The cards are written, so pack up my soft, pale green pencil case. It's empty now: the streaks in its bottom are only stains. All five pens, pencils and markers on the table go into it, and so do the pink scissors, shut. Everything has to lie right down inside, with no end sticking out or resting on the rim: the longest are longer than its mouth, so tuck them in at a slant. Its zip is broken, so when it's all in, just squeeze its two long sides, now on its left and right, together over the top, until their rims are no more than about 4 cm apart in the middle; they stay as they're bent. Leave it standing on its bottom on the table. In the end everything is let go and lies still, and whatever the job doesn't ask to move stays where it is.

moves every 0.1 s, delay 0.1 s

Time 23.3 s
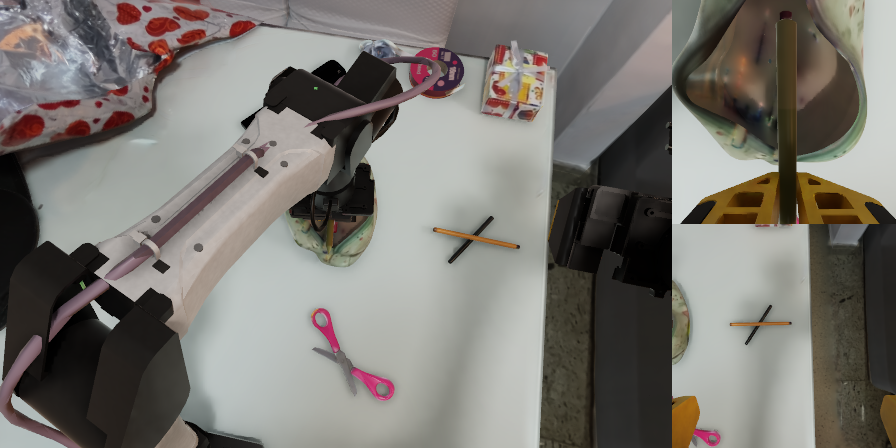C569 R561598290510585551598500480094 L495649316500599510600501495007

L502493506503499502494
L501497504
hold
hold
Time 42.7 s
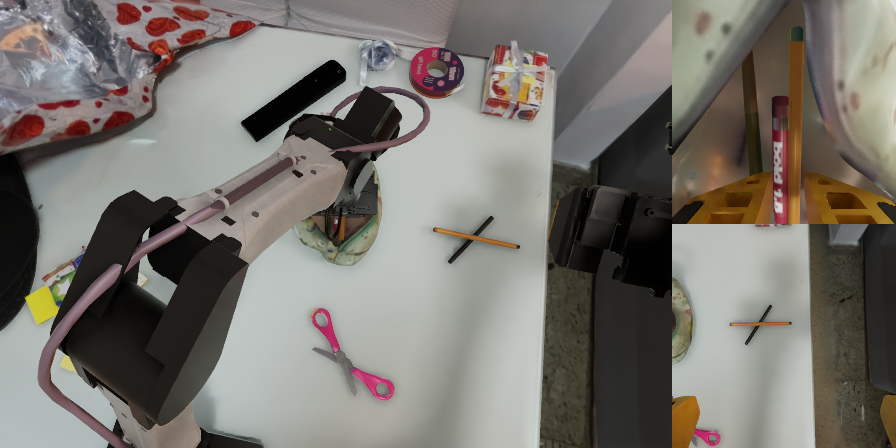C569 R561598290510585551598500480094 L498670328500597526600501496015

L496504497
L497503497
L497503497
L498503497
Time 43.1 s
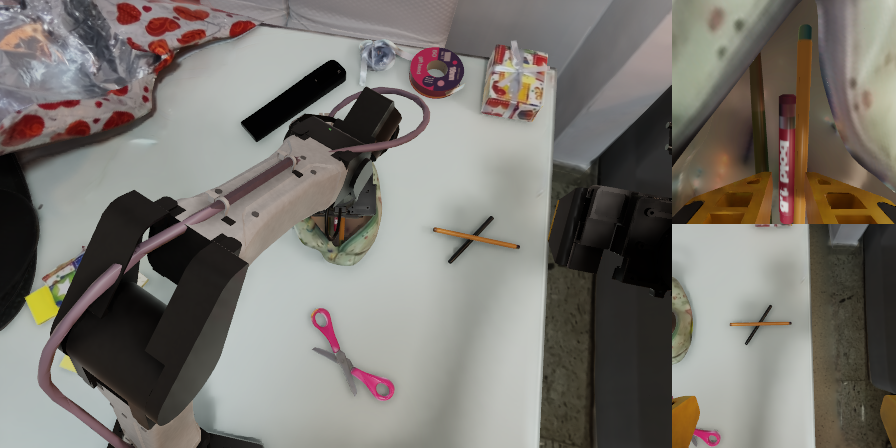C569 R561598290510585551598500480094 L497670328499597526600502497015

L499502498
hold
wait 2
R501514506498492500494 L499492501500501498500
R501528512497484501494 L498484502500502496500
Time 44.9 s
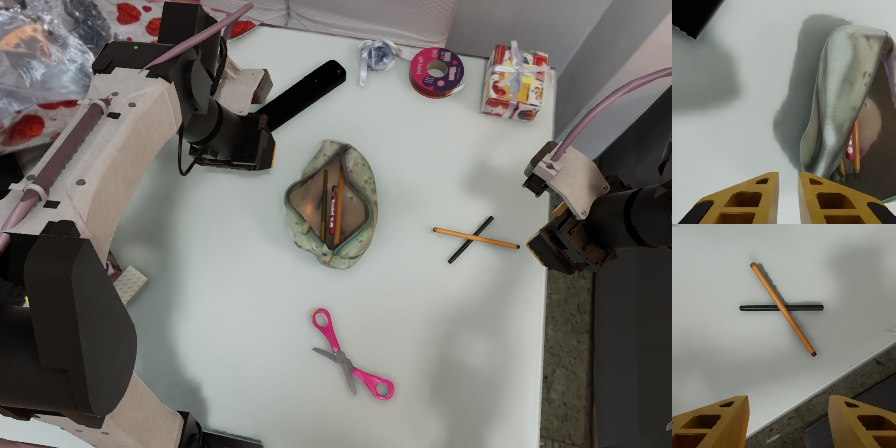C569 R560642306471593524566501575037 L469651336536592516592469476008

R499542517500459495494 L486485523515528471492
R502546521501462495500 L491481524518522475492
R501540515501471497500 L502482518516516484500
R500530509501478499500 L510486514512511491500
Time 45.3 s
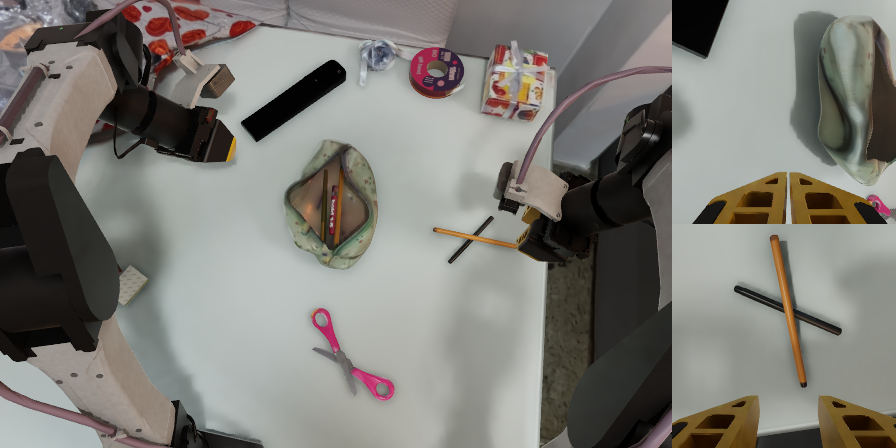C569 R560657311466594509533503594029 L460653340559580508575449457000

R499513505501486499500 L510488509509507494500
R499505505502491499500 L508488509507504495500
R499501506502495499500 L508489508506503495500
R499500505502497499500 L508489508505503495500
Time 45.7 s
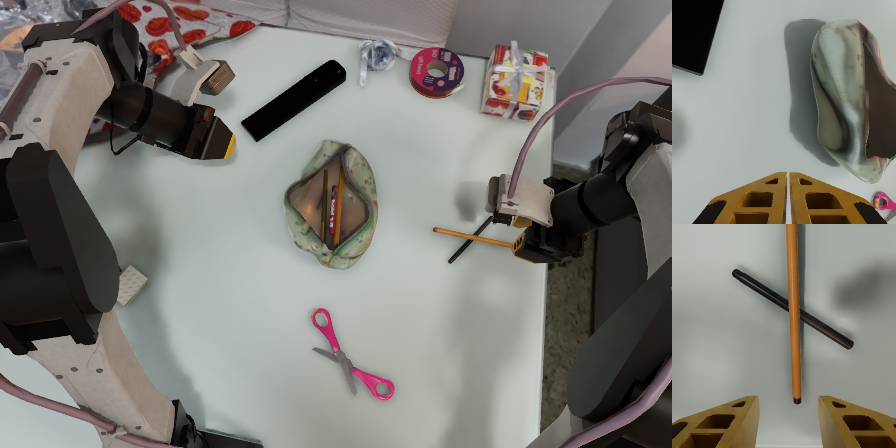C569 R560662311466594504520503598029 L461652341561579508571449451000

R499500505 L508489508505503495500
R499500505 L508489509505503495500
R499500504 L507492507504502495500
R500501503 L505496504503501497500
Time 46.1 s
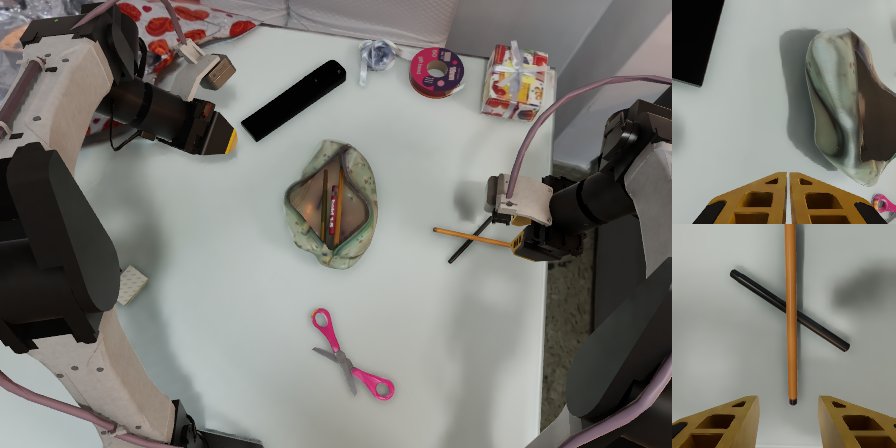C569 R560662312466594505519502598029 L462650343563577509569449449000

L503498502
hold
hold
hold
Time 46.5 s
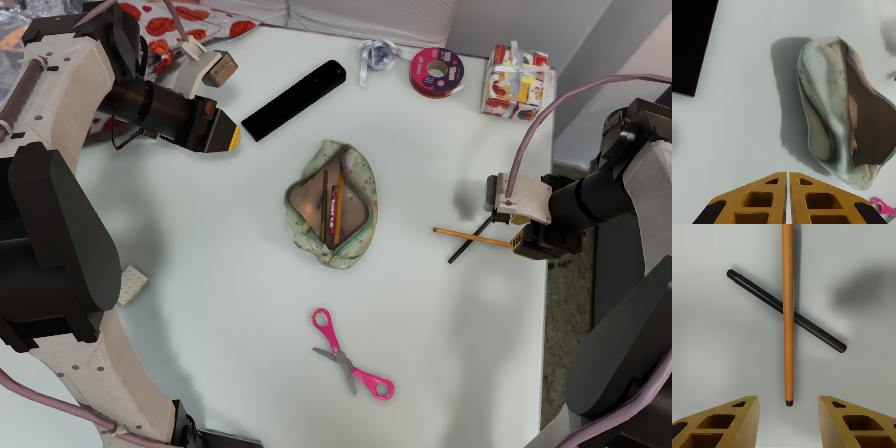C569 R560663312466594505518501598029 L463649343565575510568448448000

hold
R494512495498501501500
R490522491496502502500
R488524486494502503500
R486526484493502503500
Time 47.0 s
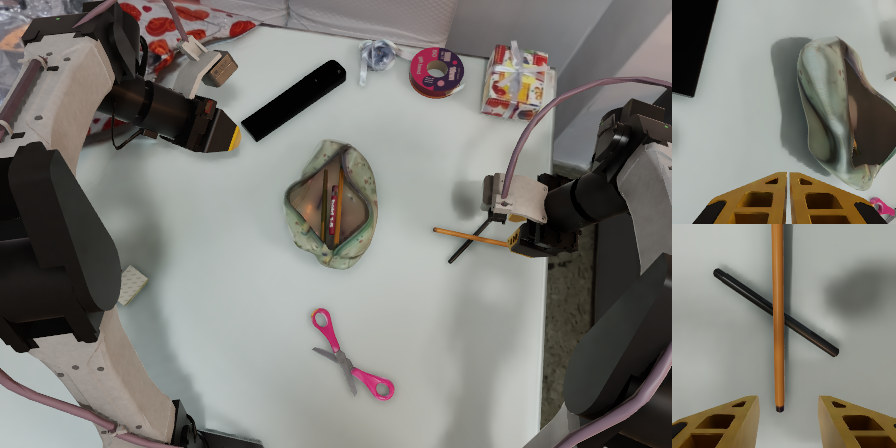C569 R559665313467594506518500598029 L463649343565575510568448448000

R488525488495502502500
R488523488495502502500
R490521487495503502500
R493518488495503502500
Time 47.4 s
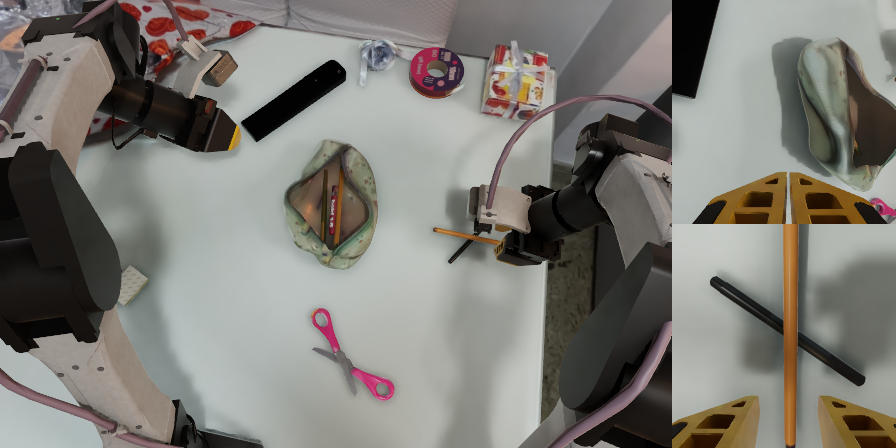C569 R556671312467594505517501599029 L463649343565575510568448447000

R495516488495503502500
R495514489495502502500
R497511492497501502500
R498508495498501501500
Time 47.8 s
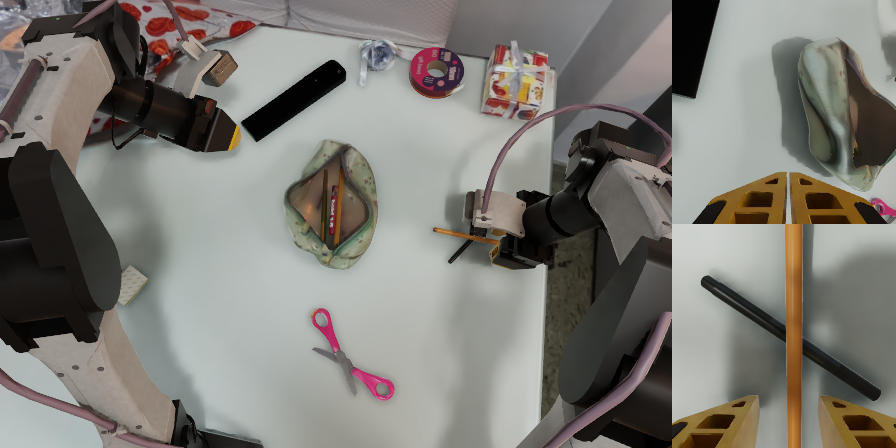C569 R556675312467594505518501598029 L463649343565575510568448447000

R499505497499500501500
R499504497
R499504496
R499504496
R499504496
R499504497
R499504496
R499504497
R499504497
R499504497
R499504497499500501472
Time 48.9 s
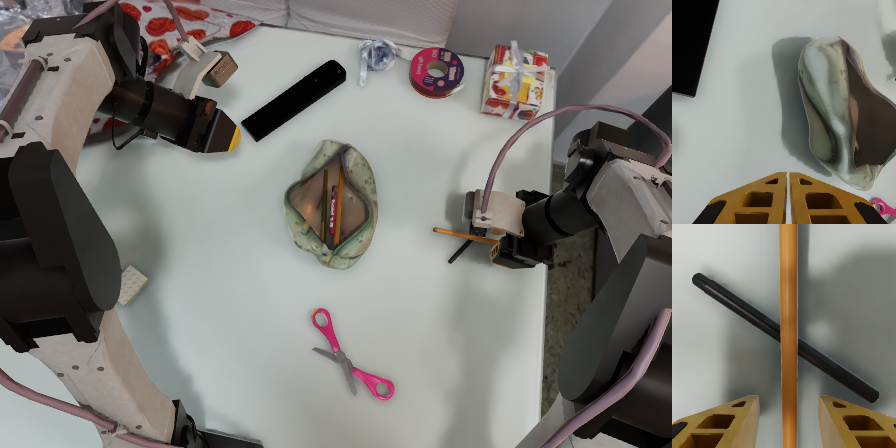C569 R556675313467594505518501598029 L463650343565575510568448448000

R499504497499500501472
R499504495498500500492
R499503495
R499504495
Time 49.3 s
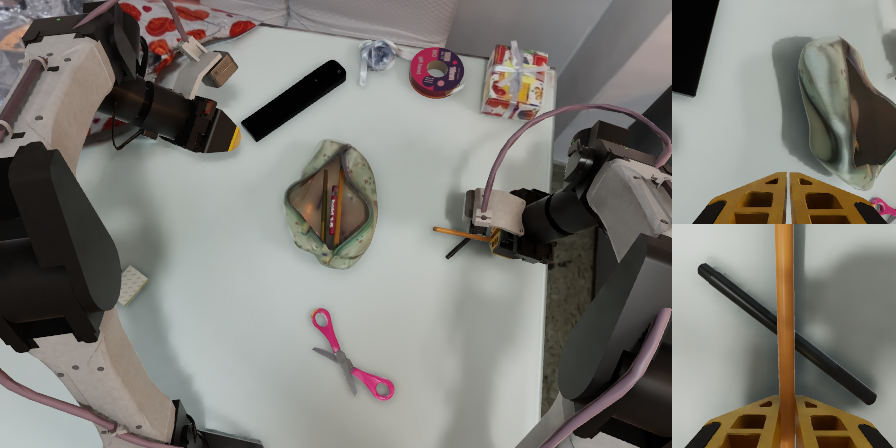C569 R556675314467594507518499598005 L463650343565575510568448448000

R499504495
R499504495
R499504495
R499503495
R499504495
R499503495
R499504495
R499504495
R499503495
R501491499501500499496
R503479504503500498496
R501463503502504498496
R500448506503508498496
R496436509504519496496
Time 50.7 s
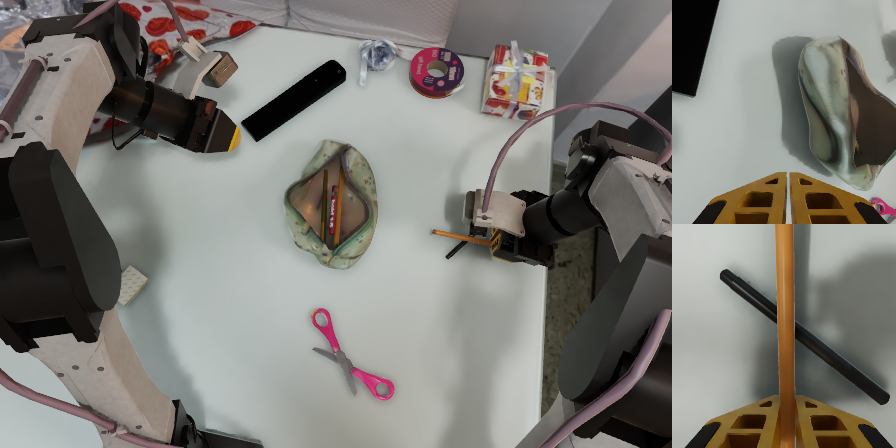C569 R556673311465594502519505598005 L463650343565575510568448448000

R491429511505529494496
R484429510504535494496
R480434507503539494496
R471448503500541495496
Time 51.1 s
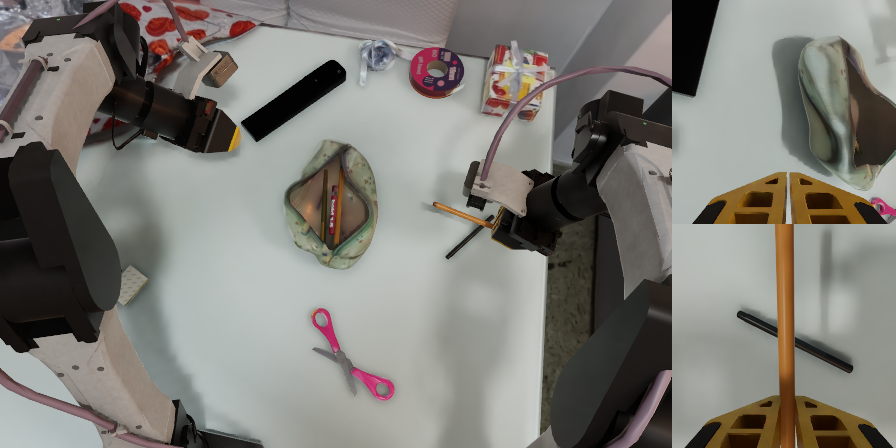C569 R552658313470595509541504591005 L463650343565575510568448448000

R464459500499543496496
R452470499498544497496
R446478496497545498496
R441483501498546498496
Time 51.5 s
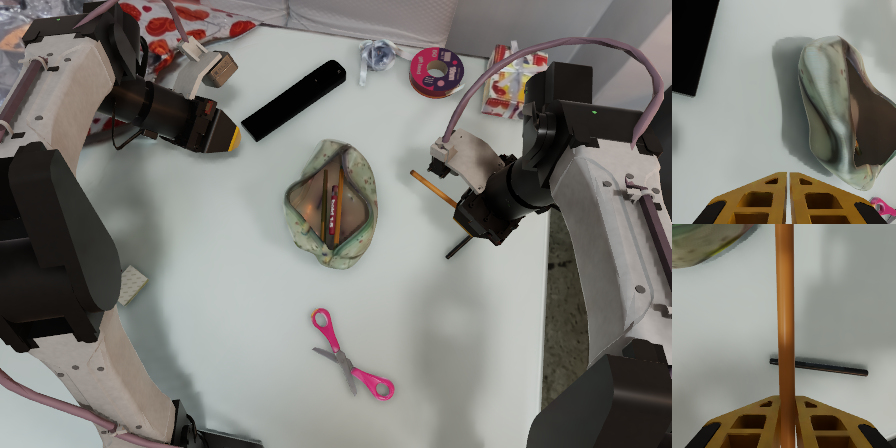C569 R537649314479597514570505572005 L463650343565575510568448448000

R441485506499548498496
R442485503498549497496
R444484502498549496496
R449485504499547496496
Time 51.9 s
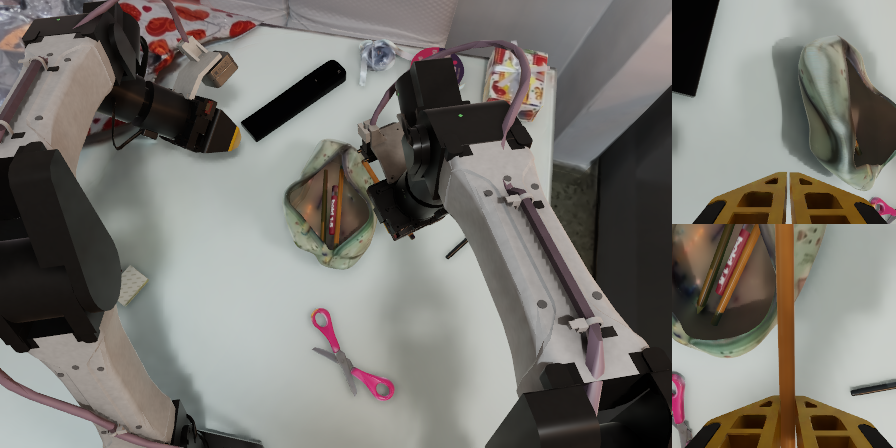C569 R511648313489599513593505536005 L463650343565575510568448448000

R453486505500544496496
R466490506502536496496
R475493505503528497496
R490493505504519498496
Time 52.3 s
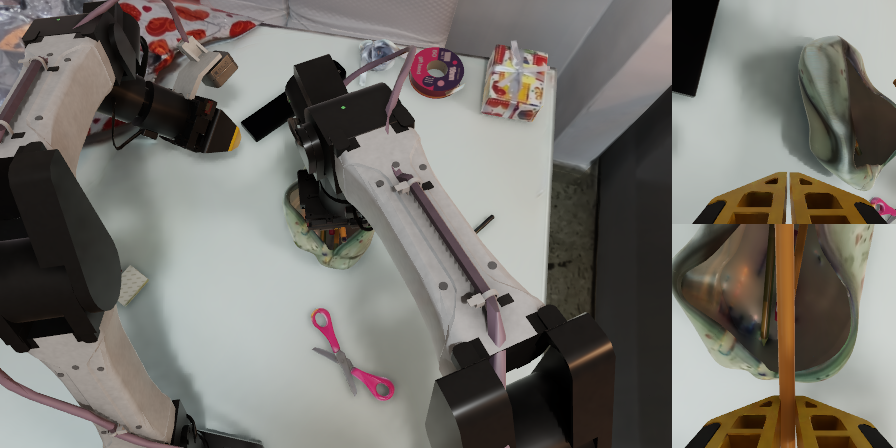C569 R498649313497599510600502508005 L463650343565575510568448448000

R498490505505513498496
R501486506506508499496
R501485506506505499496
R500486505505503499496
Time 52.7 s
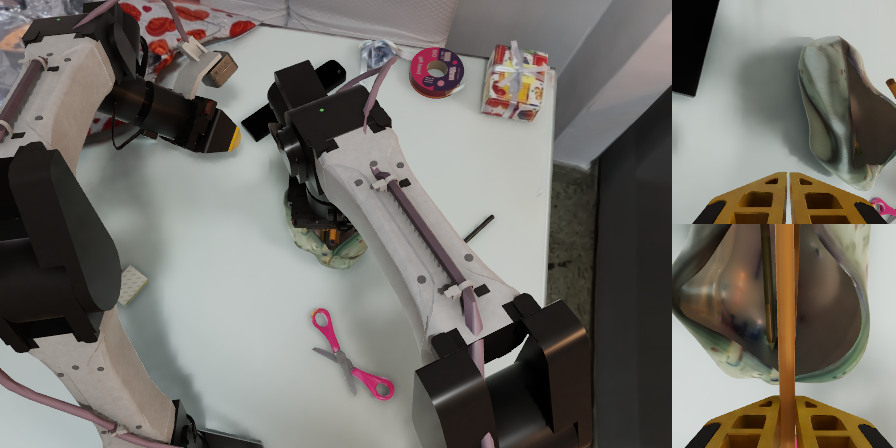C569 R496650313500600509600500496005 L463650343565575510568448448000

R500486505505502500496
R500488504504501500496
R500490502503501500496
R500491501
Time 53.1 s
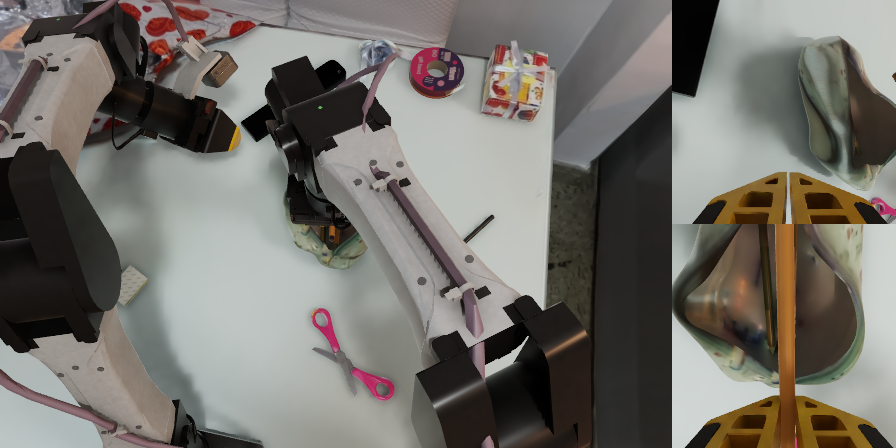C569 R496649314501599511600500494005 L463650343565575510568448448000

R500493500
R500494500
R500494500
R500495500
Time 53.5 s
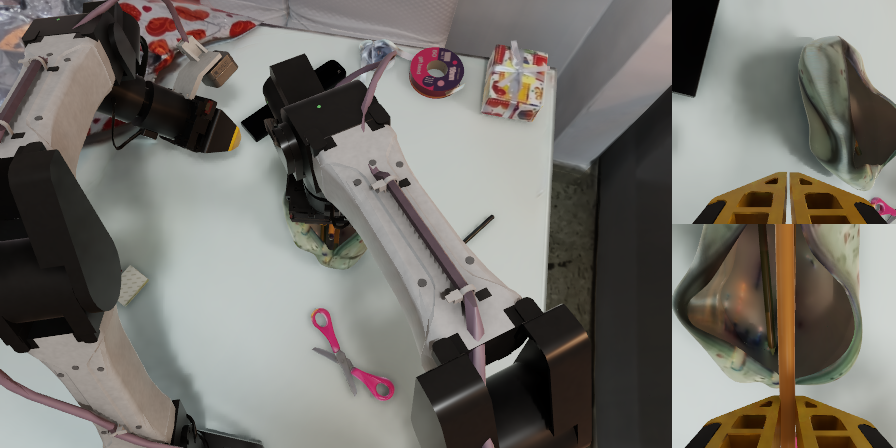C569 R496648314501599512600499494005 L463650343565575510568448448000

R500496500
R500498500
hold
hold
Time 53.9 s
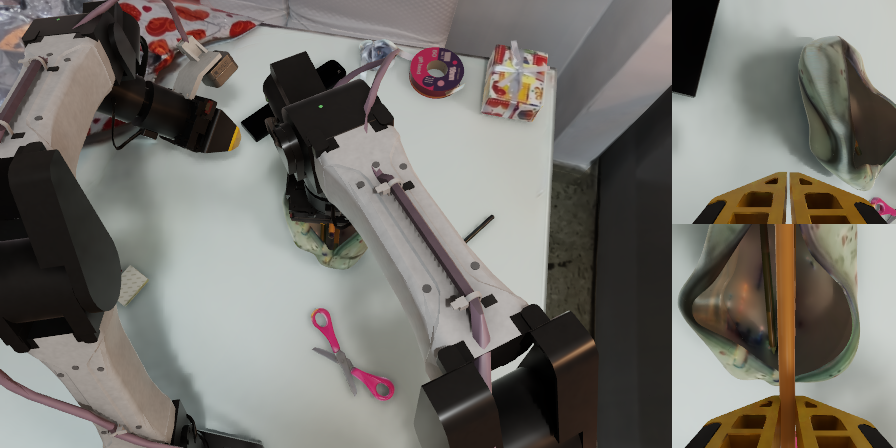C569 R496647314501599513600500494005 L463650343565575510568448448000

hold
R500502496492501502496
R501503491484503504496
R496509490478502506496
R493521489474501506496
R492532496479501505496
